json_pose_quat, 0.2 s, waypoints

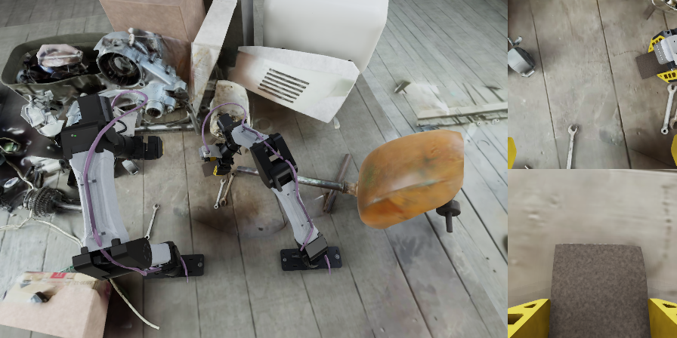R 381 104 13, -19 62 -77, 96 29 0, 59. L 277 270 311, 47 -2 -88, -3 -100 1, 94. Camera -146 -48 932, 48 -1 -88, -5 -100 -2
{"right": {"position": [0.381, 0.104, 0.013], "rotation": [0.276, -0.559, -0.755, -0.204], "gripper": 0.059}, "left": {"position": [0.277, 0.270, 0.311], "rotation": [0.007, 0.971, -0.011, 0.241], "gripper": 0.094}}

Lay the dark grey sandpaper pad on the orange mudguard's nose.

{"right": {"position": [0.391, 0.087, 0.061], "rotation": [0.277, -0.567, -0.751, -0.191], "gripper": 0.053}}
